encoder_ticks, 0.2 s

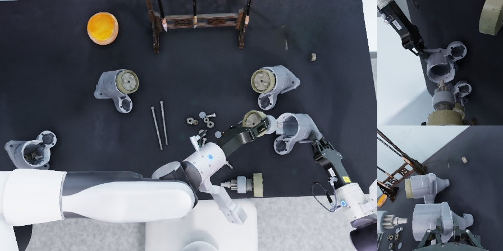R joints -36 43 3 -109 77 3 5, 401 -285 82, 89 32 -34, 5 -78 -62, 19. L joints -69 29 100 -111 45 27 -32, 417 -103 168, 57 -64 -52, 0 63 -77, 63. Camera 294 10 868, 16 5 -99, 4 -100 -4
1635,2539,2085,807,2919,2081,2102,19,1259,2377,3184,785,2559,2358,1680,63

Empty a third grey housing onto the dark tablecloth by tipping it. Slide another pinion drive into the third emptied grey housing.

1636,2539,2084,808,2919,2081,2104,0,1287,2316,3170,834,2529,2385,1660,22
